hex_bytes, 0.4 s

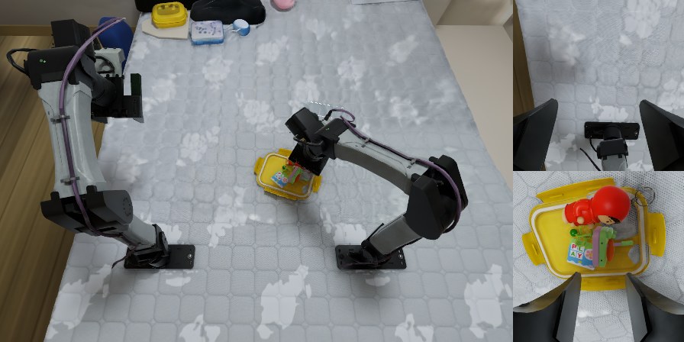R 151 779 428, 5 91 40, 86 17 -49, 47. L -327 576 449, -2 89 46, 100 1 2, 87. Camera 889, 1 89 46, 100 -1 0

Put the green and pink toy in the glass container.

7907C390E84A8137E3787800800800800800800000
